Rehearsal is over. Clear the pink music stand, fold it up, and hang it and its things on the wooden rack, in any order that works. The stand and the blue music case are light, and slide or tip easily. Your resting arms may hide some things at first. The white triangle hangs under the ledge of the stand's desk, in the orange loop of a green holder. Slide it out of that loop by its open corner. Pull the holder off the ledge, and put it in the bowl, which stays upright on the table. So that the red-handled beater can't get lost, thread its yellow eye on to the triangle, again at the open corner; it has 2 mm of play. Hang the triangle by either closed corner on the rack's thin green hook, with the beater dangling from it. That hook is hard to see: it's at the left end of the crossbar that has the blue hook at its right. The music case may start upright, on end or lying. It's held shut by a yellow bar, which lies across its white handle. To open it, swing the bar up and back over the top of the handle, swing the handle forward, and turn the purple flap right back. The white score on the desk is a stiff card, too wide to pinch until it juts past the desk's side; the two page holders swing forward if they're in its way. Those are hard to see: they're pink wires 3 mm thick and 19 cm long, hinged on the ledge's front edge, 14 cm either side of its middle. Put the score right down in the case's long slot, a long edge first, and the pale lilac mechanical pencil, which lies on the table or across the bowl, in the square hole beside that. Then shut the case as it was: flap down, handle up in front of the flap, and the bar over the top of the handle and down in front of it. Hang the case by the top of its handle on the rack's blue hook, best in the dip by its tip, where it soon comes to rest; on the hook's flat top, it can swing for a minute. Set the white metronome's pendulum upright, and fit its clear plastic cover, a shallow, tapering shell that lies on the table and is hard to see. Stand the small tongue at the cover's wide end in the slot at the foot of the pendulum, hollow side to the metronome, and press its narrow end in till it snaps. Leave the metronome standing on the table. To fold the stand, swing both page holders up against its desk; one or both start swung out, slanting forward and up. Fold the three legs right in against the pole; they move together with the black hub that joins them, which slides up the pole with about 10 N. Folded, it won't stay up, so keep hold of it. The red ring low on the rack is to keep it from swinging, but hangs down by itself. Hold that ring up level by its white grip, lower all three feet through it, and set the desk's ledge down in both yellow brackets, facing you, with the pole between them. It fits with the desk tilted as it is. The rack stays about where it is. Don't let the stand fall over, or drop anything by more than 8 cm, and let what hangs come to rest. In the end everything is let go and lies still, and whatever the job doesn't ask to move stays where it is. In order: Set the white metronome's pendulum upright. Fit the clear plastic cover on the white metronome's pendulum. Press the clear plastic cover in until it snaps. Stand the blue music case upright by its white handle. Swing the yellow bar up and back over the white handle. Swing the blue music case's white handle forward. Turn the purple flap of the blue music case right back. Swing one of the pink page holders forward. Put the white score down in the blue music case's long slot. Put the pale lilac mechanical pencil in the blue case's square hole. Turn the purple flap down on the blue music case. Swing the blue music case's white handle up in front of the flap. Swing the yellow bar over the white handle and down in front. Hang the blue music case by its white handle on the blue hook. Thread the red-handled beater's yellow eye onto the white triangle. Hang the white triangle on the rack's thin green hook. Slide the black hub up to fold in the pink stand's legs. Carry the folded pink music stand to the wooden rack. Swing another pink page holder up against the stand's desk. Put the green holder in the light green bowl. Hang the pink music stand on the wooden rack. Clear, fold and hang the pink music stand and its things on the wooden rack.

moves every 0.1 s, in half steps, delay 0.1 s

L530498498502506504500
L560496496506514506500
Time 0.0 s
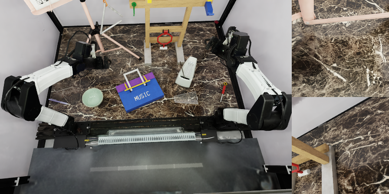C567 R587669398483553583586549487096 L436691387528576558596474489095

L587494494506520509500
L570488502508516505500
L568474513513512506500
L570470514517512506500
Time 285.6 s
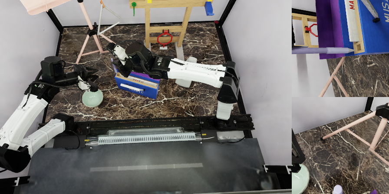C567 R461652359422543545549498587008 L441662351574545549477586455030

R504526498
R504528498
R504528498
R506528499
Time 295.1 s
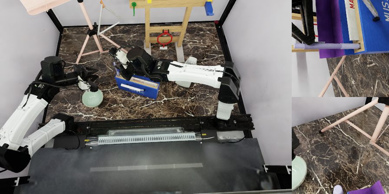C567 R462659358423546545549497587008 L441662351574545549477586455030

R493532503
R493534503
R493534503
R493536503
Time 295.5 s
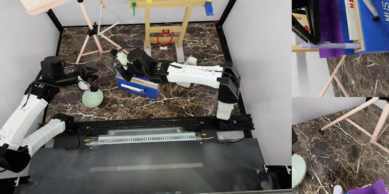C567 R463661358423546545549497587008 L441662351574545549477586455030

R493536503
R493538503
R492538502
R492540502
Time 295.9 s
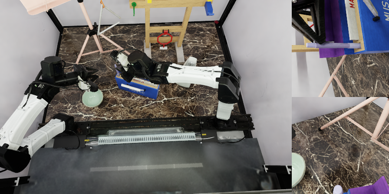C567 R463663358423546545549497587008 L441662351574545549477586455030

R491542503
R492540505
R492540505
R492538502
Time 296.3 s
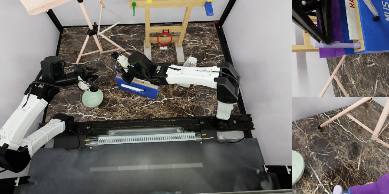C567 R463666358424546545550497587008 L441662351574545549477586455030

R492536502
R492540502
R491540503
R492538502
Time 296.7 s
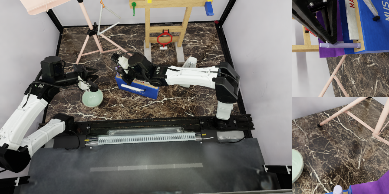C567 R463668358424546545550497587008 L441662351574545549477586455030

R492538502
R492536502
R492534502
R492536502
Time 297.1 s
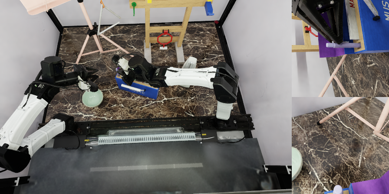C567 R463671358424546545550497587008 L441662351574545549477586455030

R492538502
R492536502
R492536502
R492536502
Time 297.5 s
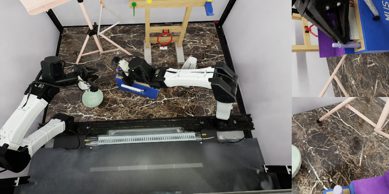C567 R463674358424547545550497587008 L441662351574545549477586455030

R493534503
R492528502
R492524502
R492518502
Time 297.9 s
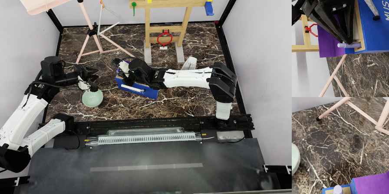C567 R463676358424547545550497587008 L441662351574545549477586455030

R493516503
R493516503
R492516502
R492514502
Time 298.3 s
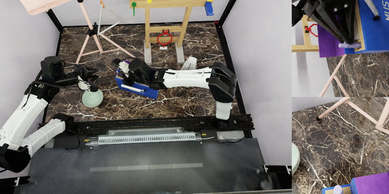C567 R462677358424547545550497587008 L441662351574545549477586455030

R493506500
R497506501
R497506501
R500506500
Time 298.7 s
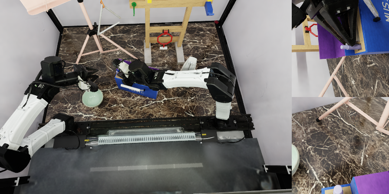C567 R462677358423545545550497587008 L441662351574545549477586455030

R500506500
R500500500500500500492
hold
hold
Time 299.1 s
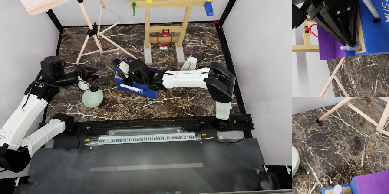C567 R461677359423544546550497587008 L441662351574545549477586455030

hold
R500500500500500500514
R500500500500500500510
R500500500500500500509
hold
R503498499
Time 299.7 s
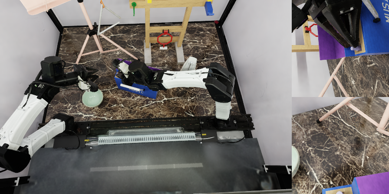C567 R461678359422544545549498587018 L441662351574545549477586455030

R503498499
R517478492
R531458485
R546440477
R555422474
R540422483
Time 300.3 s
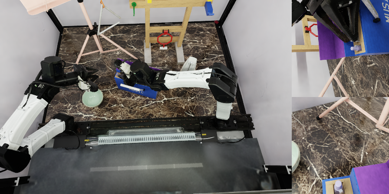C567 R465677357424546545549497587018 L441662351574545549477586455030

R524432489
R512454493
R506470494
R506468494
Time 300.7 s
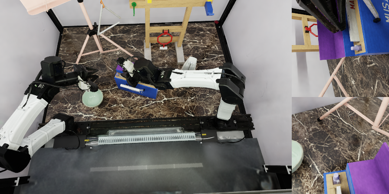C567 R468672356424546545549497587018 L441662351574545549477586455030

R504466493
R503466495
R502466497501500506500
R499472497
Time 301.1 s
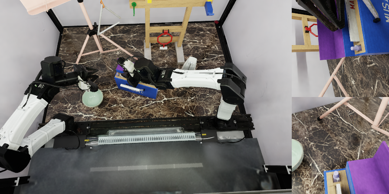C567 R469670356424546545549497587018 L441662351574545549477586455030

R497484498
R496494500
R496496502
R495494504
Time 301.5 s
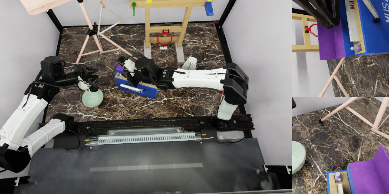C567 R469668355423546545549497587018 L441662351574545549477586455030

R495494504
R495496504
R498500503
R499504502
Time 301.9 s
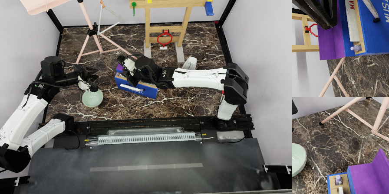C567 R469667355423545545549498587018 L441662351574545549477586455030

R501506503
R501506503
R499506502
R499506502
R499506502
R499506502
R499506502
R499506502
R528498494505486492500 L501502503486494496500
R555490485510472485500 L502506504473488490500
R581486474512460482500 L501508506460482484500
R603478466515452481500 L500506507454478482500
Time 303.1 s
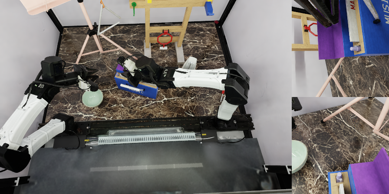C567 R471667354422546542545495589018 L441663351574546549480585451030

R583478468511460486500 L500500504464482486500
R578490460513456487500 L500496504465482484506
R579508451511452486500 L498498503465480484506
R578526453508456484500 L498494503468482484505
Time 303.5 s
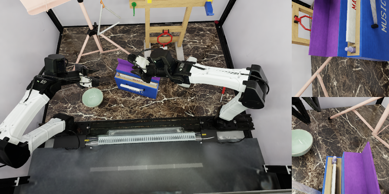C567 R483660352417546532530487595018 L441666353573551545489574434033

R586516455509456489500 L500494504468482484500
R586508451510454495500 L500496504465482484500
R583512449510454495500 L502496501467484486500
R589520450511454498500 L502496501465484484500
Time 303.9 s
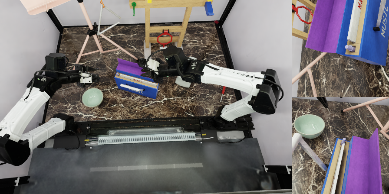C567 R495661349415548521514482597018 L441667354572554544500564423036

R589524450513454501500 L502496501465482484500
R590536449511454502500 L502494501466482483500
R589544455516456505500 L504494500464482482506
R585546457520456510500 L504494500463482483506
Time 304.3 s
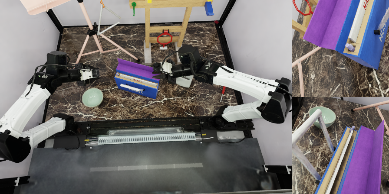C567 R508662346412546511499475597018 L441668355571557542510551415037

R574548462521460511500 L504494500466484483500
R567550470531466515494 L503496502461480482500
R557548478541468522494 L504498500457478482500
R549552484548472521493 L503496502454474480500
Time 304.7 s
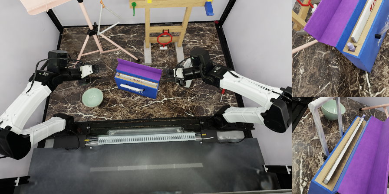C567 R520670345410543505489466593015 L441669356570559540521536409042

R537550491554476520500 L505496503452474479500
R520538494559480519500 L503498502449472479506
R512532496564482520500 L504498500449472479506
R508526503565486518500 L504498500449472479506
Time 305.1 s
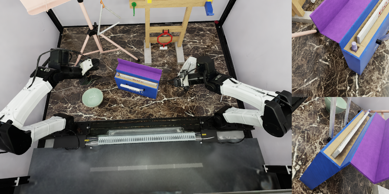C567 R526679346407536508486446583010 L441671357569562536535514407045

R506526506564490515500 L504498500449470479500
R503522509563492512500 L504496500449470479500
R502520508563496512500 L505496503448470481500
R501514513565500511490 L504496500448470481505
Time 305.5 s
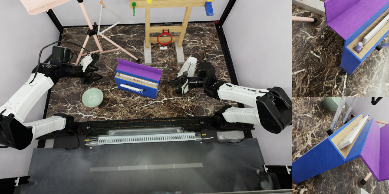C567 R526684347405527513487425565010 L441673358569565532549491413049

R501510513563504510490 L503498502450468482505
R502500508549502508500 L504496498462478485500
R500494507549504508500 L506494499462476485500
R498492503552504508500 L506494502462476485500
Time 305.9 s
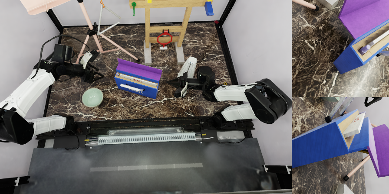C567 R526686351404520522492411544000 L440675359568568527559471425054

R496496500552504508500 L505494503458472485500
R494494498554506509500 L505498503455472485500
R495486497545504508500 L504494500464478486500
R499482494533504507500 L504492498476486489500
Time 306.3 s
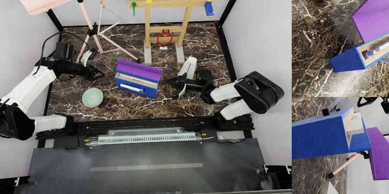C567 R525687352405512527494403525000 L440676360568569524567456440054

R503484492523502505500 L503488495487492491500
R507494490513500501500 L505486496493496493500
R507508485 L505486496494500494500
R506514483 L505486496496500495500
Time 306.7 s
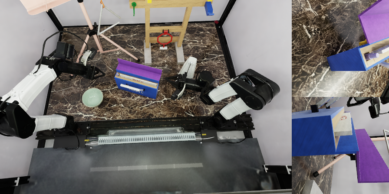C567 R524683353405505530498401513000 L440676360568570523569450447054

R504514486 L504486498
R501506491 L502492497
hold
hold
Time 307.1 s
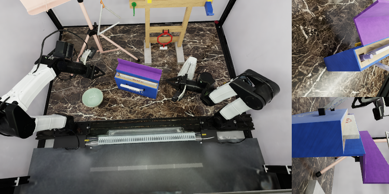C567 R524685352405506529497401512000 L441675360569569522568448448054

hold
hold
hold
R494494501514502504500 L500504504489492498506
R488486504529506507500 L500506507477482495506
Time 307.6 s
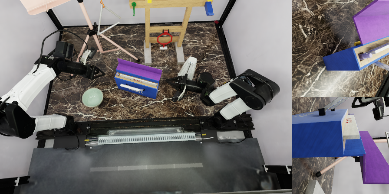C567 R524684352404506529497401512000 L441675360569569521568448448055

R488488504526506507500 L501510510464474493506
R495486508520506506500 L502514508455470492500
R501480510515506507500 L500514507453468491500
R503482509511504505500 L501514506451466492500
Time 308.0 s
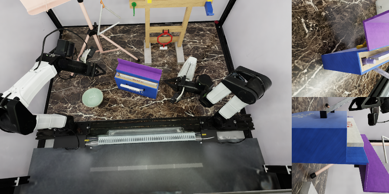C567 R523685351404503529498400503000 L441676361569570519571439464061

R502490508505504503500 L501514503451464492500
R502496508 L502514504451464492500
R503500507 L502516504449464494506
R501502506 L502516504449466494506
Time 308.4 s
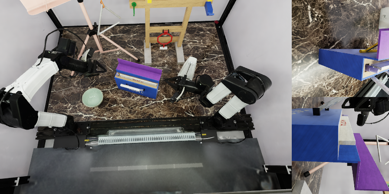C567 R523683351405500530500400499000 L441678362569571514572432490062

R501502506 L501516506449466494506
L502516504451464495500
L503516502450464496500
L503516502450464496500
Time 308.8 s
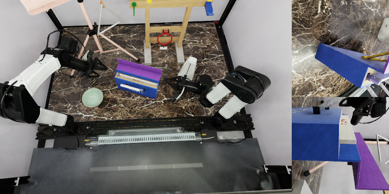C567 R523683352405500531500400499000 L441680363569572510570431518069

L506516502447466497500
L507518500447466497500
L507518500447466497506
L508520498446466499506
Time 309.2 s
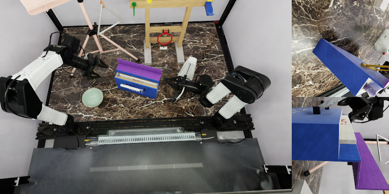C567 R523683352405500531500400499000 L442682365569572505564437544070

L509520497446468499505
L512520496445468500500
L514522493445468500500
L517522492445470500500
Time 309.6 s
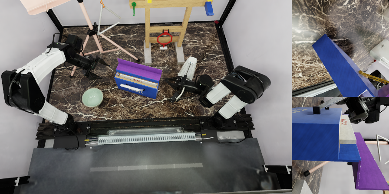C567 R523683352405500531500400499000 L443684366569572499554449567075

L522522488444472502500
L523524486444472502500
L528524482443476504500
L529524478446478503500
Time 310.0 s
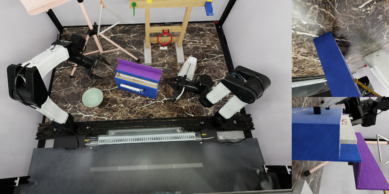C567 R523683352405500531500400500000 L445687367570571493543467584075

L525518480456484502500
L521518478460488503500
L520514477466490502500
L521514478467492503500
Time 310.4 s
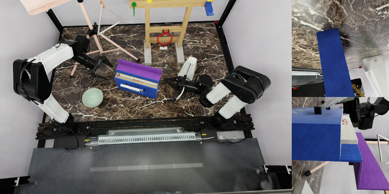C567 R523683352405500531500400500000 L448689366570570486535483592075

L522514476467494503500
L522514476469496504500
L516510479476498504500
L510508478482498502500
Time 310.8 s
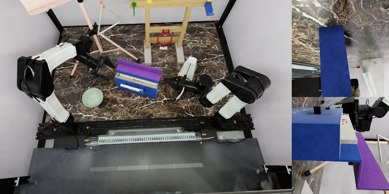C567 R523683352405500531500400500000 L450691366571568481532493595075

L506506480487500501500
L505506482489500502500
L505506482492502502500
L505506482492502502500
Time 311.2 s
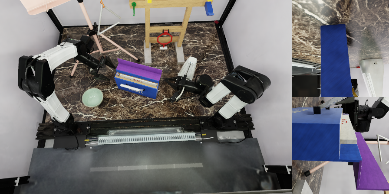C567 R523683352405500531500400500000 L451691365571567480530496595075

L505506482492502502500
L503506485493502503500
L500506488
L497506493
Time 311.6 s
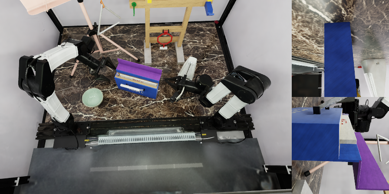C567 R523683352405500531500400500000 L452691364571567478531498595075

L498506496
L497506498
L497506498
L497506498
L498504499
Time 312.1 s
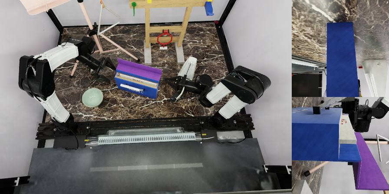C567 R523683352405500531500400500000 L451691363570567477531500595075

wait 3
L509510497
L522520492
L530528491
L534526496
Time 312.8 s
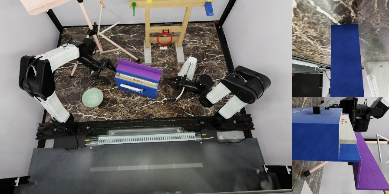C567 R523683352405500531500400500000 L453693361570567475532502595075

L528520504
L520512510
L514510511504498500500
L515510510
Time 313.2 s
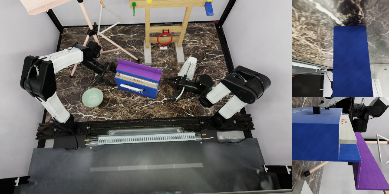C567 R523683352405500531500400500000 L456696359570567475532502595075

L517512506
L518512505
L517512504
L513512506
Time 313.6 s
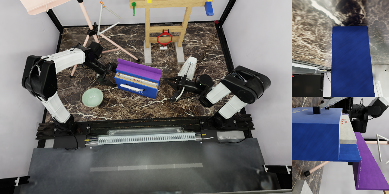C567 R523683352405500531500400500000 L459698358569567474533503594075

L506508509
L503506509
L501502510
L502502508
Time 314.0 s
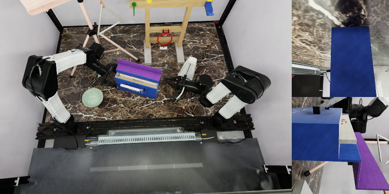C567 R523683352405500531500400500000 L460699358570567474532503595075

L502502508503498502460
L500502507503498502460
L501502506503500502460
L501502503502500501460
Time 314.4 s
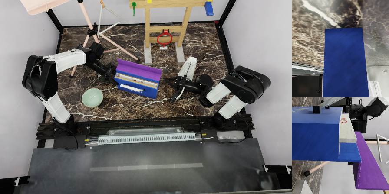C567 R523683352405500531500400500000 L460699359570567475532502595041

L499502502502500501460
L499502502502500501460
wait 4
R500500500500496500500
R502498501499494502500
hold
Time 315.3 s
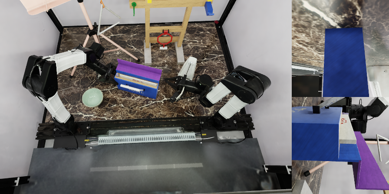C567 R522683352405500531500400500000 L460699359570567475532502595041

hold
R490504501
R479504503
R468504508
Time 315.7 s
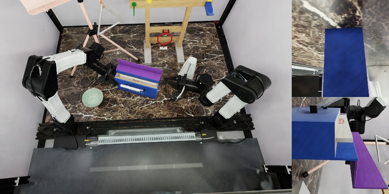C567 R522682353404499530501400499000 L460699359570567475532502595041

R465508510
R461510508
R463514509
R476518508495504497500
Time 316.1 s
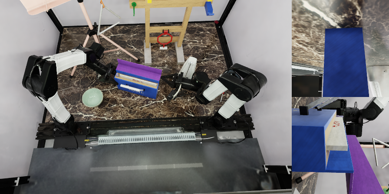C567 R517680354404497527503400498000 L460699359570567475532502595041

R487520506493504496500
R496512507493504496500
R499496509495504497500
R500484507
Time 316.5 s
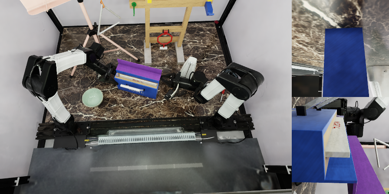C567 R515681355404497528502400499000 L460699359570567475532502595041

R500472507
R502470504
R499474502
R496474495
